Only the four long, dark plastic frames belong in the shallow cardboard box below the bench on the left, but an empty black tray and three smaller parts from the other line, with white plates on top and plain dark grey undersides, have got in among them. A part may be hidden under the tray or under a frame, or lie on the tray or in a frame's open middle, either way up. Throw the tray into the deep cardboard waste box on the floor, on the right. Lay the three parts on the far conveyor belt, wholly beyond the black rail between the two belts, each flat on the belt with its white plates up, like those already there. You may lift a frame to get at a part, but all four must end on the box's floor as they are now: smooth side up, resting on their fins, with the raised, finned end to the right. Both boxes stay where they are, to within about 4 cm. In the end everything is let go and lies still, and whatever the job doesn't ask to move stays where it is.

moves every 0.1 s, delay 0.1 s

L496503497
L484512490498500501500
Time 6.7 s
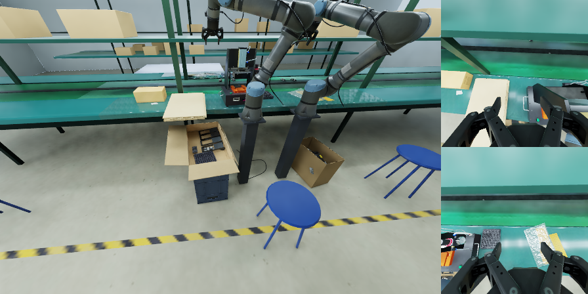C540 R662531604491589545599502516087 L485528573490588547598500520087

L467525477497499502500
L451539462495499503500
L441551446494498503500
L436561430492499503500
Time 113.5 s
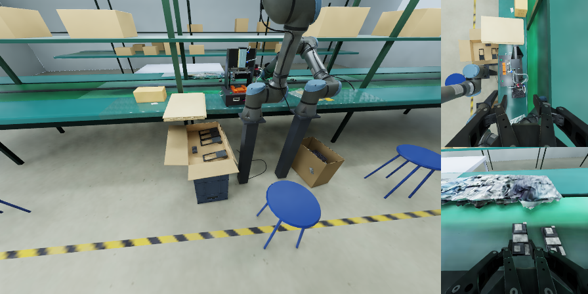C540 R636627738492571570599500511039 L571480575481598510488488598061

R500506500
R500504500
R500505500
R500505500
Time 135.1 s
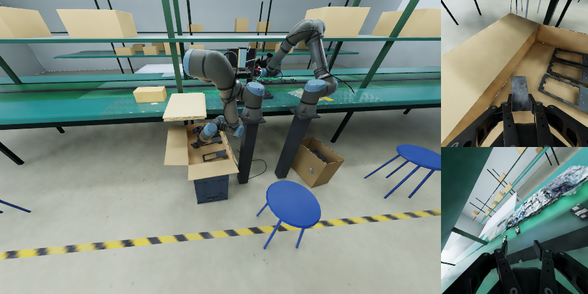C540 R594582693448533579567573514062 L452685473457578545572500569039

R469441402497488534500
R477446402495487532500
R485450404494486529500
R493456409494486526500
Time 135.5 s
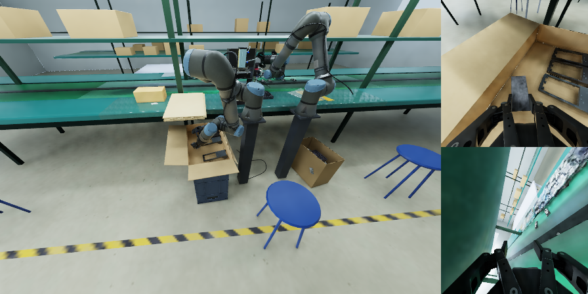C540 R583560658427509568528595517062 L452685473457578545572500569039

R498462416494486523500
R502469426495487519500
R504476439496489515500
R504482454497492510500
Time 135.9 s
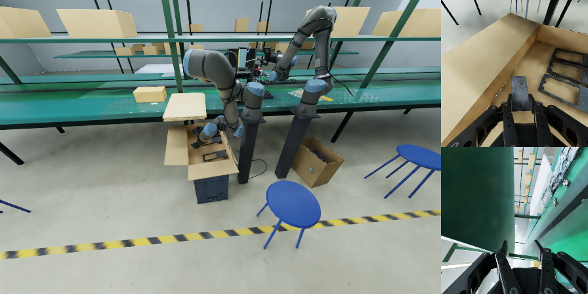C540 R583547628417491555497599512062 L452685473457578545572500569039

R503489473497495506500
R501495488499498502500
R500499497
hold
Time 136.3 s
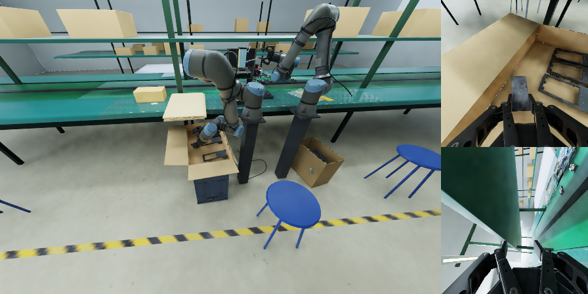C540 R584543618415486550489599509062 L452685473457578545572500569039

hold
hold
R499491496500499503500
R498467484499496509500
R499436467498491518500
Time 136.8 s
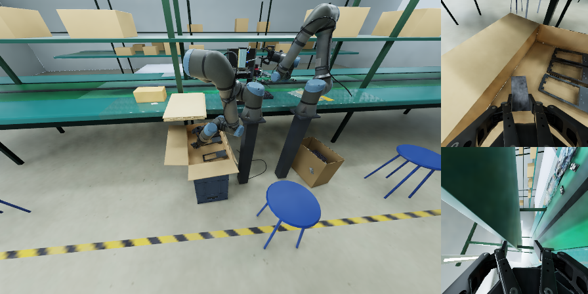C540 R584541617415484549487599509062 L452685473457578545572500569039

R503410450497487524500
R510398438497483528500
R519398431497481528500
R525409433497480526500
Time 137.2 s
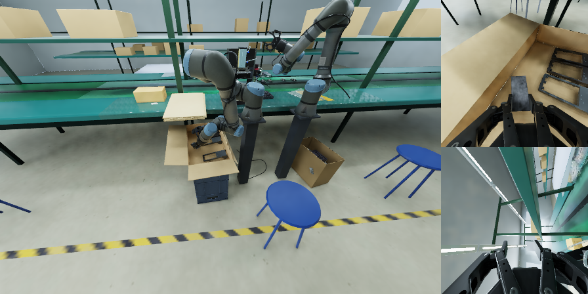C540 R586509599416460536457590501062 L452685473457578545572500569039

R526429442498482521500
R519455462499488514500
R509481482500494506500
R502495496
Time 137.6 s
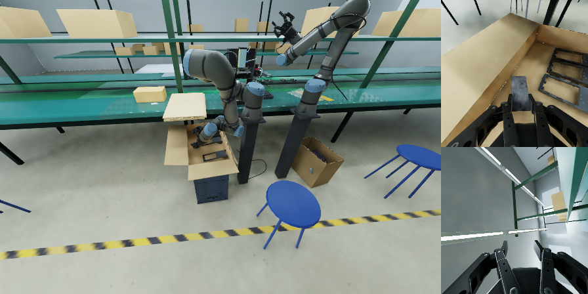C540 R594485580422441521438577488062 L452685473457578545572500569039

hold
hold
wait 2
L502499495501499499490
L508495482503496498490
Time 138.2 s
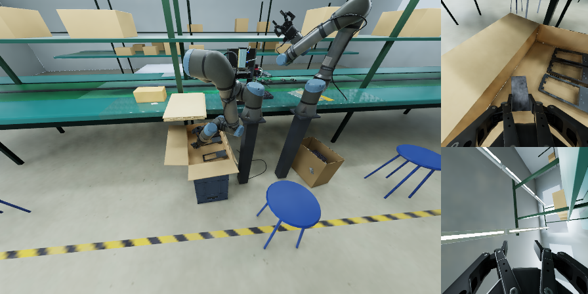C540 R594485579422440520438577488062 L452686473458578545572499569039

L515489466507492497490
L522484456510488497490
L525481456511487497490
L524482462510489498490
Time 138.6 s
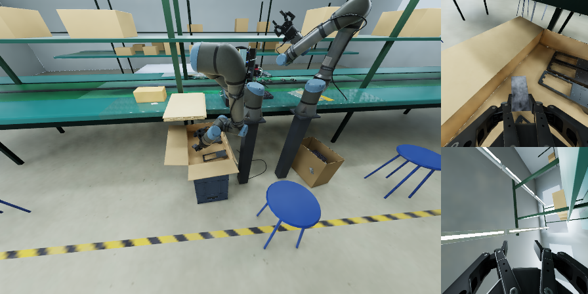C540 R594485579422440520438577488062 L459682461455576548564490576039

L517486475507493499490
L508493488503497500490
L501498496
hold
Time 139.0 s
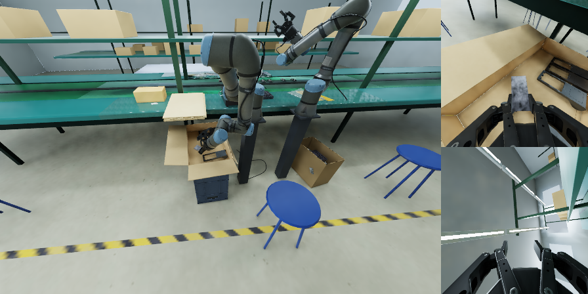C540 R594485579422440520438577488062 L464678453452572550557482580039

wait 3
L497497498499501501490
L491490493496505503490
L481478486492511505490
L470464481488517508490
L459448479485521510490
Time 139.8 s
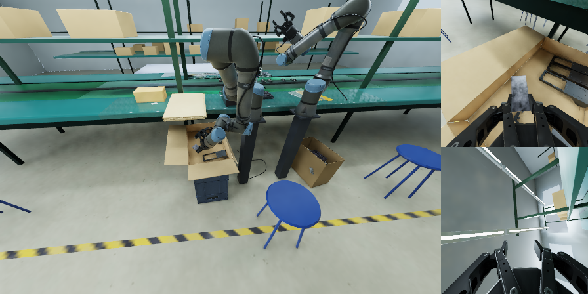C540 R594485579422440520438577488062 L460673449453573549565490576039

L450431483483526513490
L444412490481529515490
L442395503480532517490
L443379518479533518490
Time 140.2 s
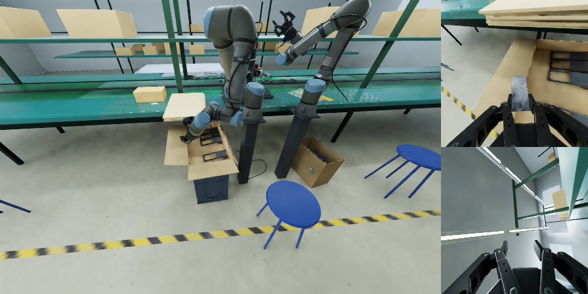C540 R594485579422440520438577488062 L442646444457577548585517549039

L450368535479534519490
L461361552479535519490
L476360565480534519490
L491365574482532518490
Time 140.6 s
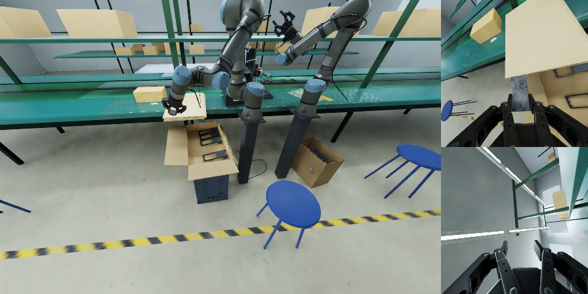C540 R594485579422440520438577488062 L425598458459579545589545501039

L506376577484529517490
L517393574486525515490
L523413565489521513490
L522436550492515510490
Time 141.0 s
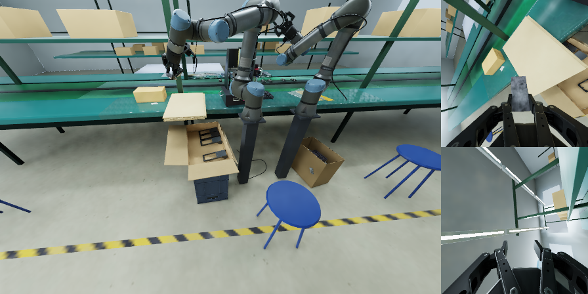C540 R594485579422440520438577488062 L427554485458580544571559461039

L516461532495510506490
L507483514497504503490
L502496503
hold
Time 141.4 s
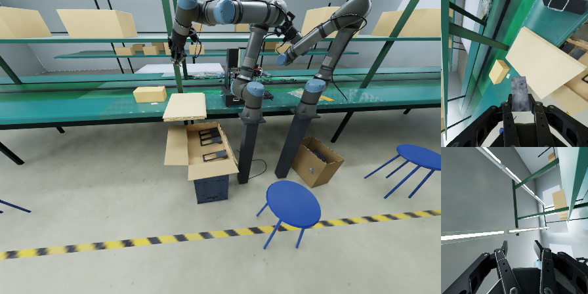C540 R594485579422440520438577488062 L432540496458579544561561450039

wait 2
L501499504500501499490
L501496515500505499490
L503491531500511499490
L506487548500517499490
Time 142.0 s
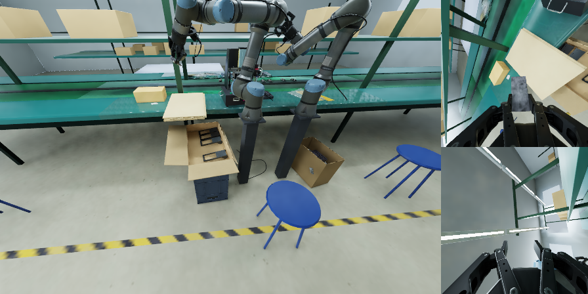C540 R594485579422440520438577488062 L432539499460580545560560447039

L511481563501522498490
L518477576501527497490
L528473587501531497490
L539470595501535498490
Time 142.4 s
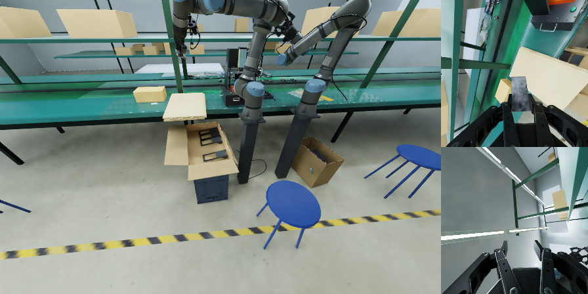C540 R594485579422440520438577488062 L437532523477580555544559432039

L552467599501538498490
L566463600502540497490
L580461597502542497490
L593460590503543496490
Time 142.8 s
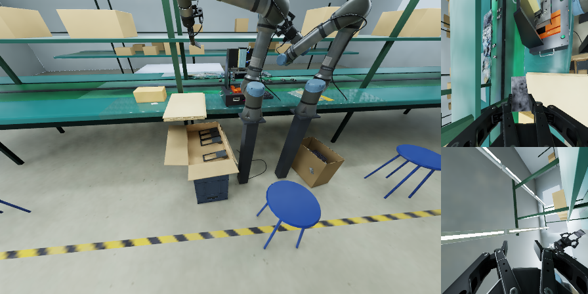C540 R594485579422440520438577488062 L458520559508579560509560420039

L605459582503544496490
L614459569504544495490
L621458555504544496490
L623459540504542495490
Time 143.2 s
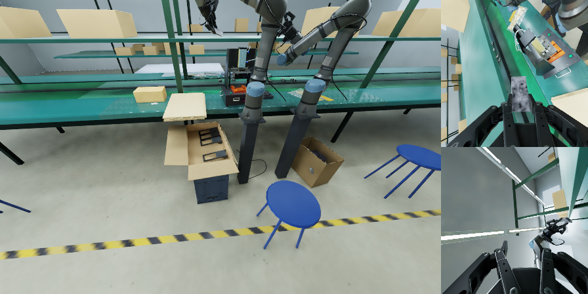C540 R594485579422440520438577488062 L497504588544575549468564430039

L623460526504540495490
L617463512504538494490
L611465500504536494490
L600468490503532493490
